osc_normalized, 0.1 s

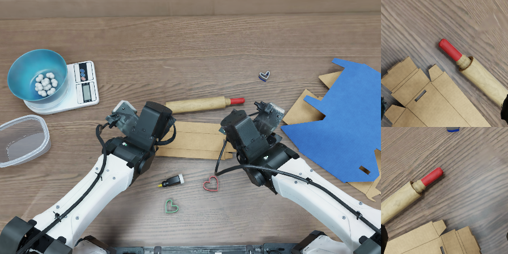R 323 -126 125, 71 -10 -70, -43 -85 -31, 91. L 331 133 115, 61 4 -79, 61 -67 43, 91. Camera 26 22 900, 36 0 -93, -2 -100 -1

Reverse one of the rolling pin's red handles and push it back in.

[0.040, 0.006, -0.026, 0.042, 0.074, -0.071, -1.00, 0.033, -0.019, -0.020, -0.057, 0.079, 0.062, -0.99]
